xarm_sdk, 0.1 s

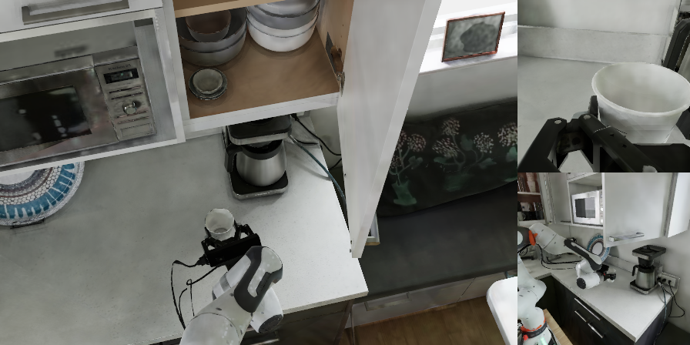R 576 -77 167, 95 21 -25, 22 -98 -2, 71. Camera -223 -19 1735, 51 -11 -85, -20 -98 0
arm.set_servo_cartesian([576.2, -76.6, 167.5, -175.4, -75.7, 8.0])
arm.set_gripper_position(689)

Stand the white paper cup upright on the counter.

arm.set_servo_cartesian([582.3, -67.9, 125.3, -180.0, -76.0, 13.9])
arm.set_gripper_position(693)
